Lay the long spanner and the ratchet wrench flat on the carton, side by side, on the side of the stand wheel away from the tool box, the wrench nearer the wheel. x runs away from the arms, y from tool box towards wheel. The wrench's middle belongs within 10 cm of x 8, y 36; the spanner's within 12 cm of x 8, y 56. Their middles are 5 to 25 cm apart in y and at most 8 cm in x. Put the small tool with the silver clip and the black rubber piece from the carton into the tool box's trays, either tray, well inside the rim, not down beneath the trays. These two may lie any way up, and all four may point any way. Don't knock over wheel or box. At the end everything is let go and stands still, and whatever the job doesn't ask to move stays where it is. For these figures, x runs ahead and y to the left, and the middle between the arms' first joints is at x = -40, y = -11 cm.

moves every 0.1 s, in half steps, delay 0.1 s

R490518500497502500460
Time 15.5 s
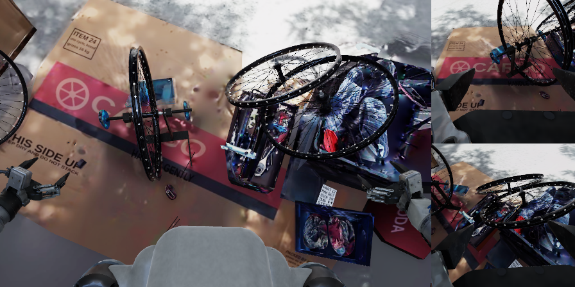C572 R609734311470558575592498539102e605704167 L387735312530558576592503461102e388705169

R477536500493506499460
R454568496486510499460e496464486
R438588497484512497472e502452488
R422610491478512498484
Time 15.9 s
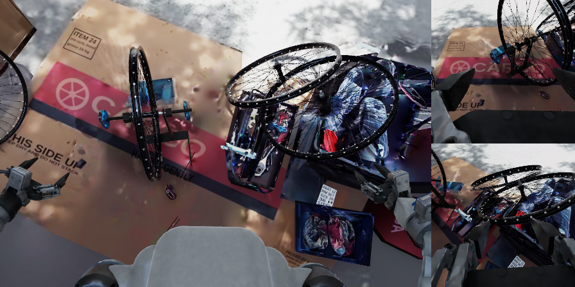C572 R606743312476563574595498532057e605701166 L387735312530558576592503461102e388705169

R414614492477514500493
R408612496479514501500e541488535
R408612496479512501500e560486556
R410618487476512498500
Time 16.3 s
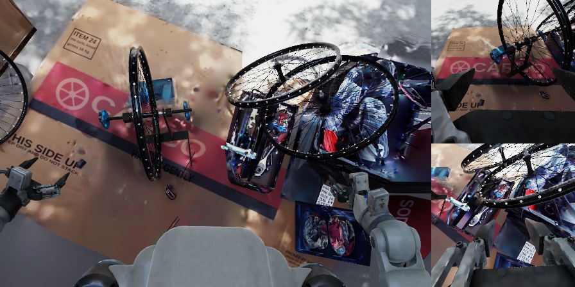C572 R592766311487574567598500519046e611699171 L387735312530558576592503461102e388705169

R411616490477514500500
R406612499480514502500e593516646
R409612504480516502500e605494705
R418616506480518499500
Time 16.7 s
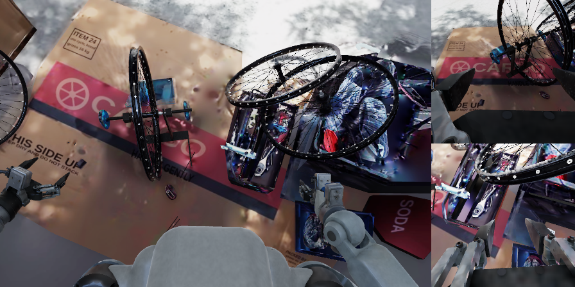C572 R576788311496582557600502506046e624705192 L387735312530558576592503461102e388705169

R422616517483522499500e469672603
R407616539486528502500e411730567
R385616557489528507500e378732572
R392588564497522507500
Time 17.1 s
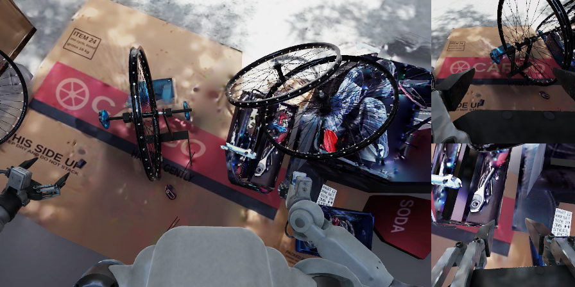C572 R563810314506588547599501487046e621729212 L387735312530558576592503461102e388705169

R428568558499522504500
R448554546499520504500e430568552
R460546537499516502500e448546548
R474530526500510500500
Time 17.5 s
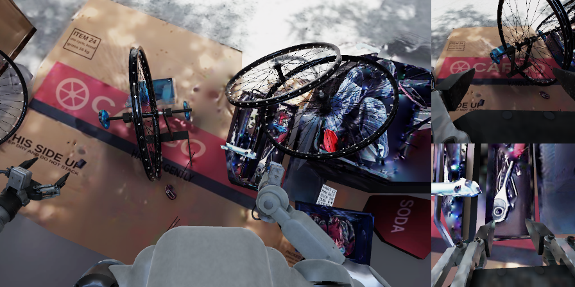C572 R549823325509589545596504472046e602753223 L387735312530558576592503461102e388705169

R479522517500508500500
R491510508
R493504502
hold
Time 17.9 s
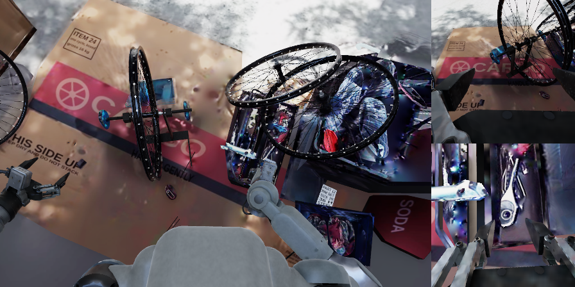C572 R546826328512589545594504467046e597757227 L387735312530558576592503461102e388705169

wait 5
R504514508
R506528515
R508542522
R508550525499502502500
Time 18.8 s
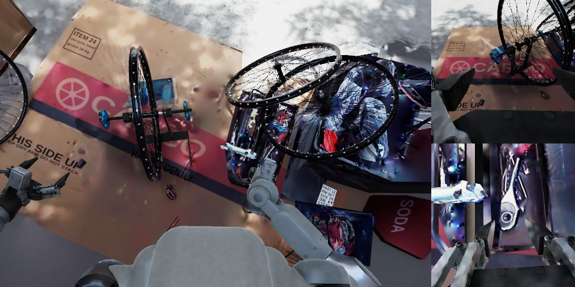C572 R546830330512589545594504467046e596758228 L387735312530558576592503461102e388705169

R510548523
R511542522
R506530515
R505520509
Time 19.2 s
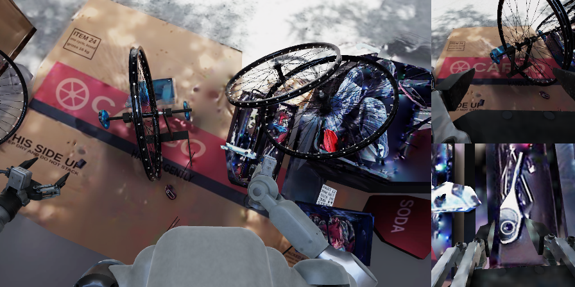C572 R547839335511589545594505467046e594759231 L387735312530558576592503461102e388705169

R501510506
R499504502
hold
hold
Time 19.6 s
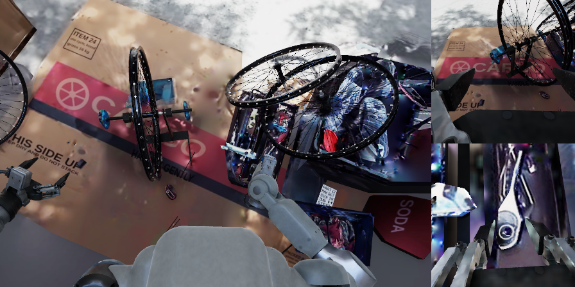C572 R548841336512589544594504466046e594759232 L387735312530558576592503461102e388705169

R497500500500500500460 L500500500500500500460
R497498500500500500460 L500500500500500500460
R500498500500500500466 L500500500500500500460e495464493
R500498500500500500466 L500498500500500500463e493452492
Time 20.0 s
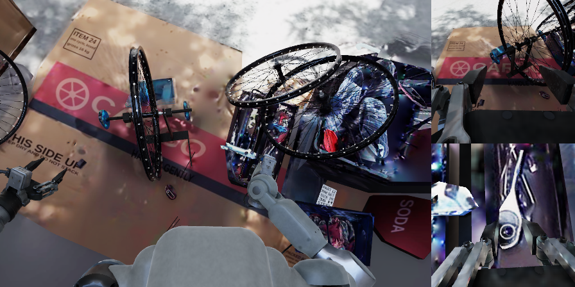C572 R548841335512589544594504466035e594759232 L387734312530557576592503461066e388704169

R500498500500500500466 L500502497499500502475
L500498500500500500486
R498478490e516492500 L509516495500504500500e497460495
R495460481e519488492 L517534488499508502500e496450492
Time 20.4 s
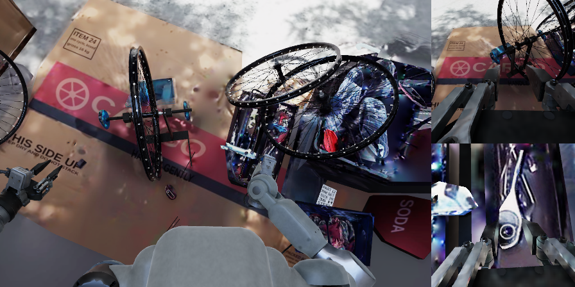C572 R548840335512589544594504466035e595759231 L387735311530558576592504461036e388699168

R484430462502488501490 L531568474493514502500
R477412443502478501490 L543586468493520502500
R473422437502460501490 L554602461492522501500
R468442438503446503490 L557610458492524501500
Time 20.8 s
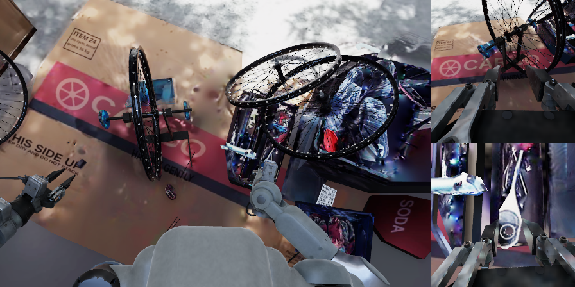C572 R545827326507589545597504478035e603753228 L394749307537561570586505450035e387694167

R472466439500442500490 L559612458492524501500
R471480443500442500490e582410522 L558612457492524501500
R469490452500442500490e572412535 L558610457492524501500
R469494455501442498490 L559610455492524501500
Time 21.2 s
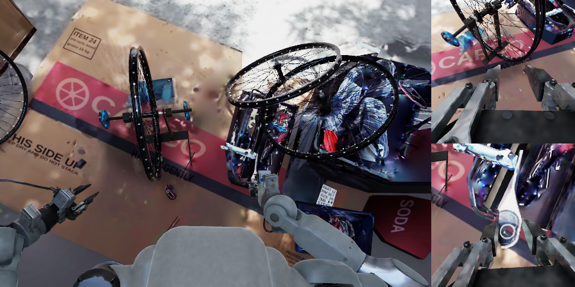C572 R538821315486589544598505520035e619737228 L406771299547565559575505434035e383693171

R464498458501442498490 L567604459492526501500
R464502458500442500490 L575598460492528501500
R463502463500444500490e523456544 L590588467493532502500
R468506464500444497490e517464549 L599580469493534502500
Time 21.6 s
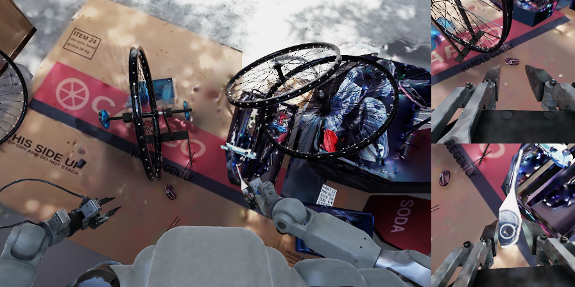C572 R530820306469588535580505559035e627725234 L420792291556570544559504420035e374694182

R464508466501442498490 L612564475494536501500
R462510467501444498490 L617556479496536502500
R465512467501444498490 L626542483496538502500
R459510467500442500490 L624526486496536499500
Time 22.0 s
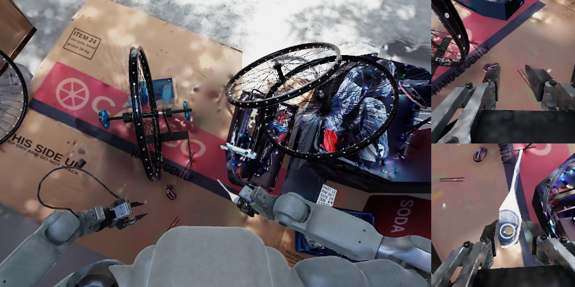C572 R521822298458589519548504587035e628721243 L442806288562574527536503407035e363697203

R477506484500468500490 L580514487497524500500e489530571
R474506487500470500490 L583516490497524500500e520594511
R464510474500454500490e482504560 L615516497498530499500
R459508475502452501490e477506566 L620510507500530497500
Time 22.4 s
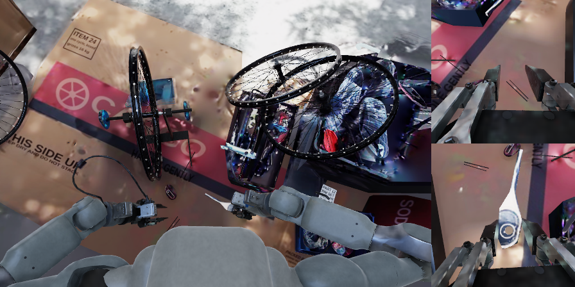C572 R514824292454589505519505598035e626722251 L460811286563577510514502401035e362708220

R469510481501456498490 L606508506500526497500
R475508483500466500490 L582510500498520499500
R480506489500474500490 L568508495497516497500
R491506492500484500490 L546506494498512496500
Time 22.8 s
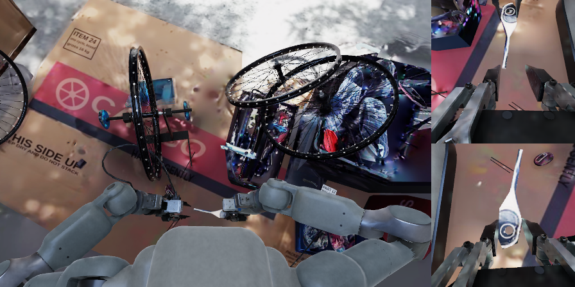C572 R508825288454589492490504599035e622724262 L479814288563578498495502400035e371731226

R490502497502490501490 L531506494498508496500
R497502497 L516504490
L509502489
L504502488
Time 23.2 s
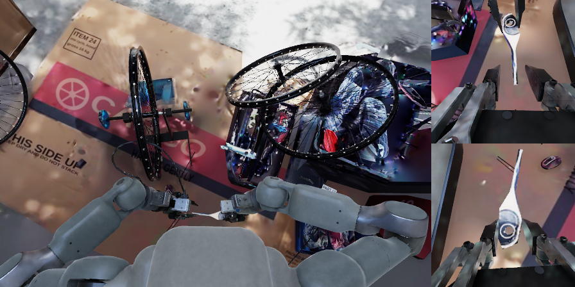C572 R506826287455589489484504599035e620724264 L483814288563577495490502401035e374736230

L504502488
L504502488
L504500488
L503500493
Le505504491
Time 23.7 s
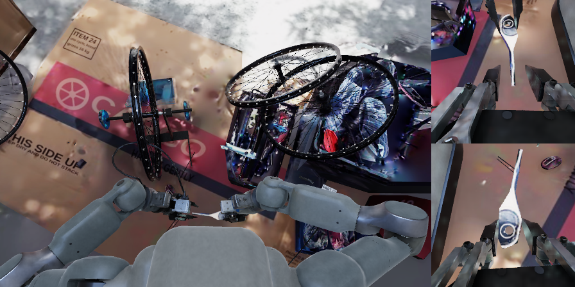C572 R506826287455589489484504599035e620724264 L484814287564577495490501401035e374736229

hold
hold
hold
hold
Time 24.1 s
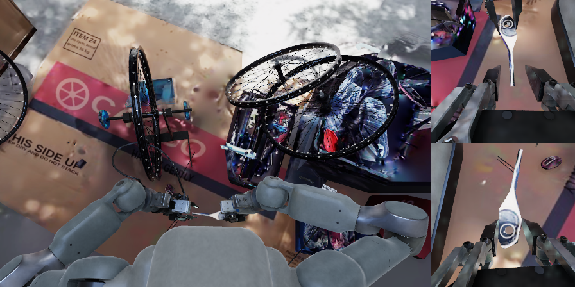C572 R506826287455589489484504599035e620724264 L484815287564577495490501401035e375737229

L514516498
L530534498500498500500
L539544496
L539548496497496500500
L531538497
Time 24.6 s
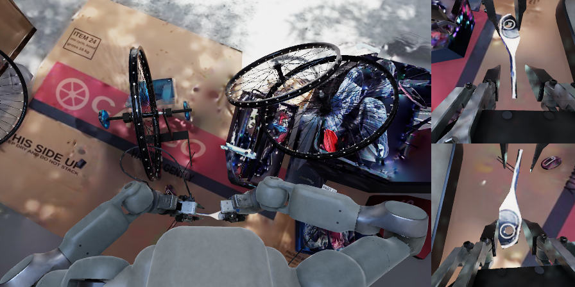C572 R506826287455589489484504599035e620724264 L490821287564576495491501400035e379742229

L521528496
L507514501
L503504500
hold
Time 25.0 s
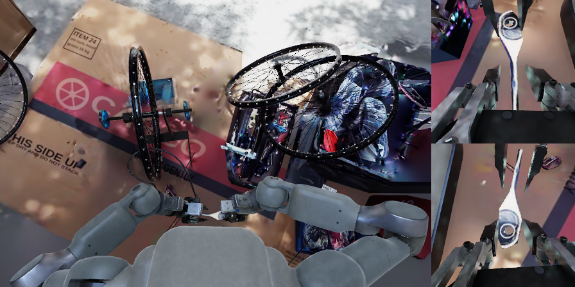C572 R506826287455589489484504599035e620724264 L493826286564576495492500400035e383746229

hold
L500500503502500501465
L502500501502500501465
L503498500501500498477
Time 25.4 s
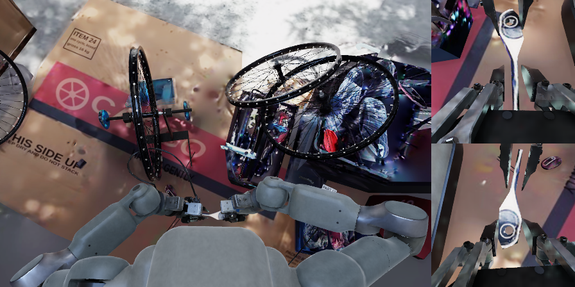C572 R506826287455589489484504599035e620724264 L493826286564577495492501400016e383746229

L502498501501500498493
L500498500500500500493
L500498500500500500493
hold
R500500500500500500516
R500500500500500500516
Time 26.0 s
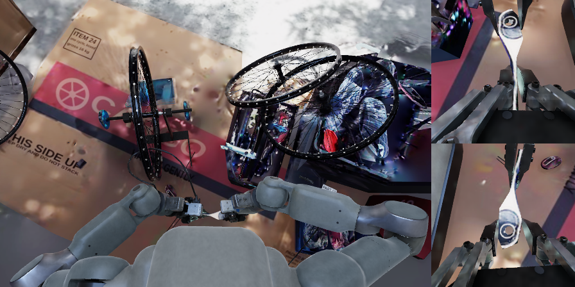C572 R506826287455589489484504599035e620724265 L493826286564577496492501400008e383746229

R500498500500500500514
R500498500498500499505
R510482503 L477502500500492500493
R519466508 L456504498500486500493
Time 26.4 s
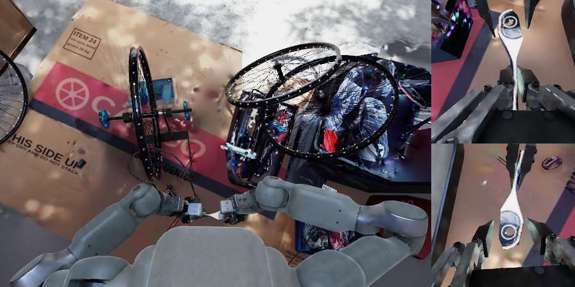C572 R506825286455589488483505598049e621723264 L493825286564576497493501400008e382744228

R554450513503510500500 L417512492499476502493
R578442514503520500500 L392512490500468500493
R604456511503532497500 L369518490499464502493
R615470507503540497500 L365518489497462503493
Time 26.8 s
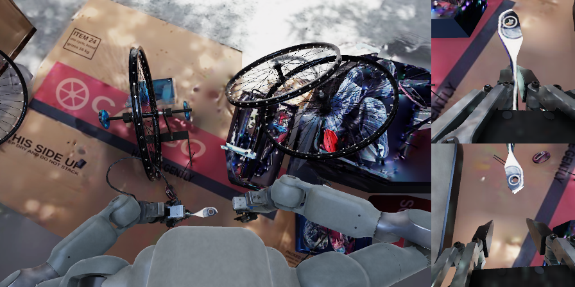C572 R519816289454589494494504600049e628712255 L476827286565576509513502401008e374733218

R625484501503544497500 L359520494497460503493e472418436
R625488501503544497500 L357522496497460503493e484430441
R625492498500544497500 L357526503497460503493
R622492501500542497500 L356526507497462503493
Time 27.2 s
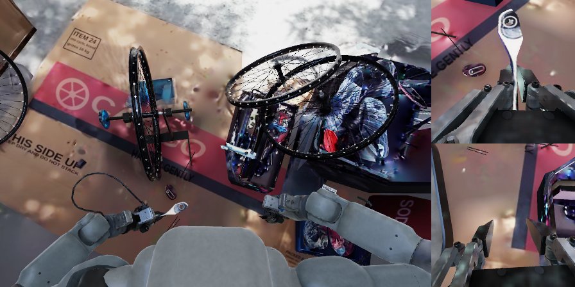C572 R544812290456589510526502597049e637693236 L449829287560576527541501409008e368717206

R611494499501538496500 L355528514499460504493
R599498498501534496500 L354530519499460504493
R576498495500526497500 L364532532497458503493
R565500496498520496500 L367534547497456503493e528534469
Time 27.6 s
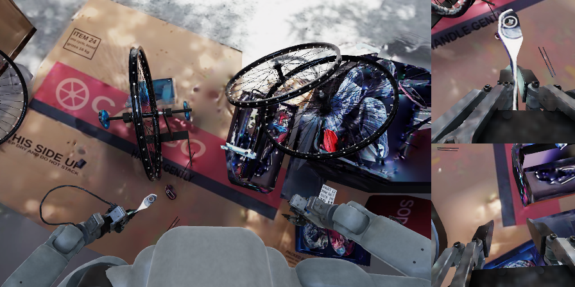C572 R564809291461589522550500587049e637678226 L422834291549576542565500424008e369712200

R547500496498514499500 L381536568500454503493e533556481
R532502498500510497500e497476503 L390538586502452501493
R518504497e499484507 L410538602502456501493
R507502495 L425542609499458502493
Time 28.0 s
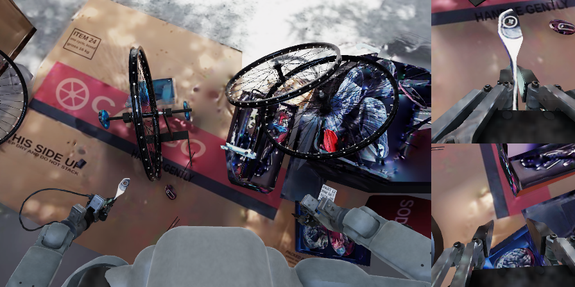C572 R572809291464590526558499582049e636672224 L399841306532577556586501449008e374722198

L442540617500458500493
L448538622502460501493
L458536610502466501493
L462534598501470498493
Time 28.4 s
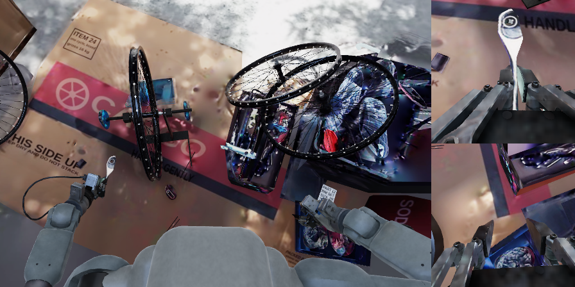C572 R573810290465590526558500581049e636672225 L387849329514577562597501476008e382739207

L468538572500476500493e546560555
L476542552500482500493e541550548
L483546530498488499493
L486548517499494502493
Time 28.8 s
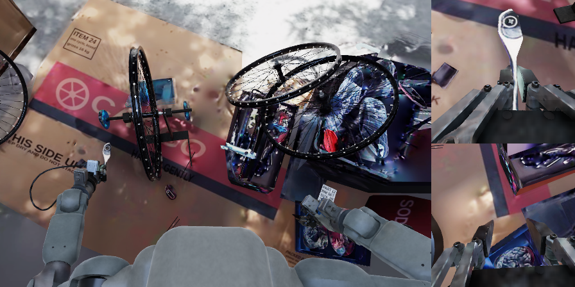C572 R573809291465590526558499581049e636672225 L382856342505576564600500491008e390750218

L493544505
L500538497
L498522496
L500510497
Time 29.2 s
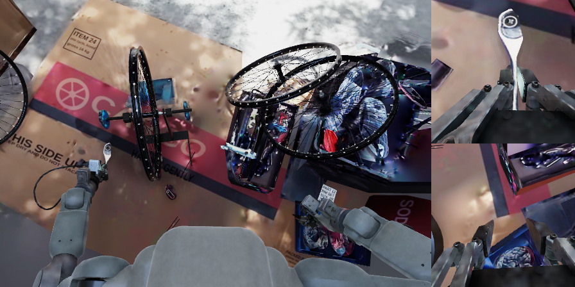C572 R573809291465590526558499581049e636672225 L381863344504577564600501493008e393754223

hold
hold
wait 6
L500500500500500500540
L500498500500500500540
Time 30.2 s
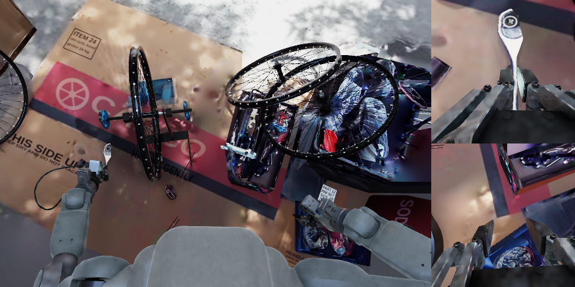C572 R573809291465590526558499581049e636672225 L381864344504577564600501493011e393754223

L500500497500500500540
L500500497500498500525
L498482496498498499513
L501464498498500499505
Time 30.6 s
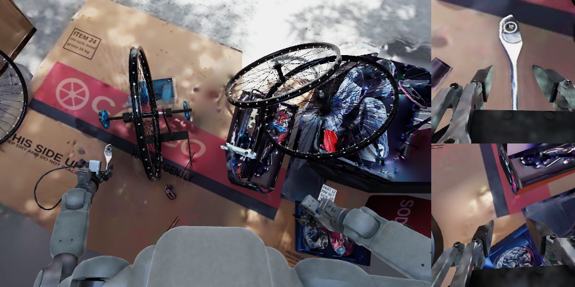C572 R573809291465590526558499581049e636672225 L381863344504577564600501493057e393754223

L482444501497486500500
L468438498496468499500
L466452498495458496500
L464472497494452495500
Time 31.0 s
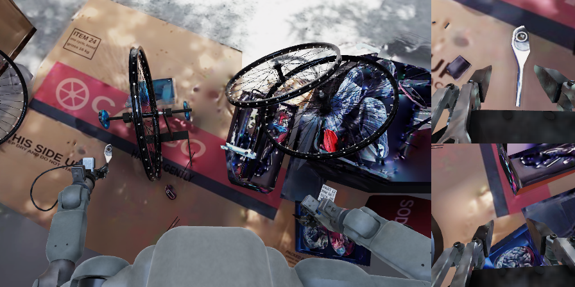C572 R573809291465590526558499581049e636672225 L376854343494579561600500509059e394753218

L458486495493450497500
L457490499493450497500
L459492500494452498500
L460492501495454496500e532522536
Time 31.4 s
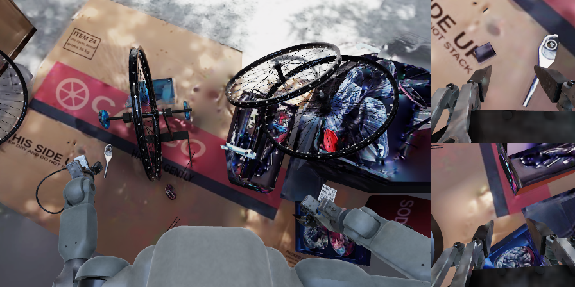C572 R573809291465590526558499581049e636672225 L367852340475583549590500544059e405760219

L466494498495460496500e515512535
L464496497493466499500
L477502497495472496500
L483502499497478497500e499502527
